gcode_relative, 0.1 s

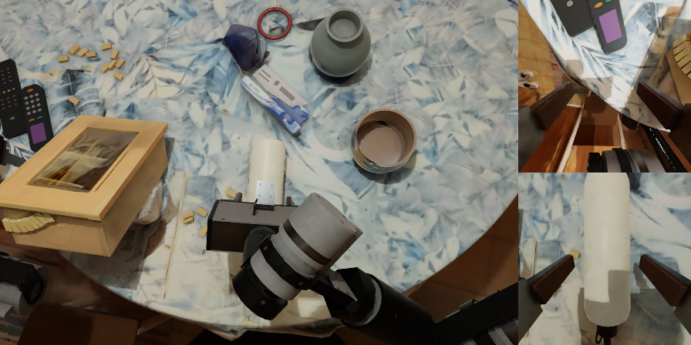R 449 13 60, 40 9 -91, 1 -100 -10, 74. L 477 468 95, -2 -1 -100, 2 -100 1, 74. Camera 370 -47 743, 18 10 -98, 9 -99 -9

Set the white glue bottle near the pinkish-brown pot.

T1 G91 G1 X3.3 Y0.6 Z-8.0
